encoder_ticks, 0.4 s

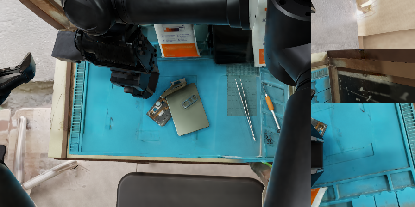R joints -74 -14 90 -93 -106 87 -33, 322 -17 49, -1 -2 -100, 98 -22 -1, 41. L joints 22 11 13 -160 30 82 10, 359 234 150, 81 -9 -57, -11 -99 -1, 107. Camera 145 -197 726, 18 23 -96, 3 -97 -23
1205,1885,3073,988,839,3041,1673,41,2301,2175,2195,225,2394,2984,2164,107

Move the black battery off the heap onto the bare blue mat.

1158,1916,3155,899,1148,2981,2005,34,2301,2175,2195,225,2394,2984,2164,107
